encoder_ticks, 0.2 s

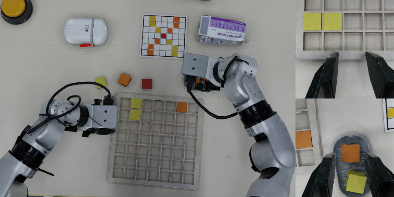R joints -58 -37 39 25 -3 35 72, 341 -103 37, 7 43 -90, 98 -18 -1, 34. L joints -35 59 -40 -7 -13 18 -65, 236 106 25, -6 -58 -81, -100 9 1, 34. Camera 141 3 864, 18 2 -98, -1 -100 -2
1385,1628,2493,2330,2012,2450,2869,34,1645,2724,1593,1971,1899,2255,1308,34

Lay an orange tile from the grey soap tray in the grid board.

1381,1635,2494,2349,2011,2439,2866,34,1648,2724,1592,1974,1901,2251,1309,34
